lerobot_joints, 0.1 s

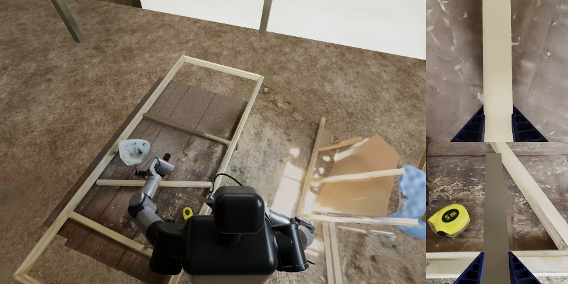R joints -22 -34 52 -127 -28 53 -87, 274 83 116, 32 74 -59, 92 -40 0, 28. L joints -46 46 -37 -61 36 85 -18, 427 446 24, 1 46 -89, 100 -3 0, 27. Camera -121 44 1366, 54 0 -84, -1 -100 -1
{"right_j1.pos": -22.4, "right_j2.pos": -33.9, "right_j3.pos": 51.9, "right_j4.pos": -127.0, "right_j5.pos": -28.0, "right_j6.pos": 53.0, "right_j7.pos": -87.5, "right_grip.pos": 27, "left_j1.pos": -45.7, "left_j2.pos": 46.4, "left_j3.pos": -37.1, "left_j4.pos": -61.2, "left_j5.pos": 35.6, "left_j6.pos": 85.0, "left_j7.pos": -17.7, "left_grip.pos": 27}

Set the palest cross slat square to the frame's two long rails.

{"right_j1.pos": -22.4, "right_j2.pos": -33.9, "right_j3.pos": 51.9, "right_j4.pos": -127.0, "right_j5.pos": -28.0, "right_j6.pos": 53.0, "right_j7.pos": -87.5, "right_grip.pos": 0, "left_j1.pos": -46.2, "left_j2.pos": 47.1, "left_j3.pos": -37.0, "left_j4.pos": -62.5, "left_j5.pos": 36.0, "left_j6.pos": 85.8, "left_j7.pos": -16.9, "left_grip.pos": 0}
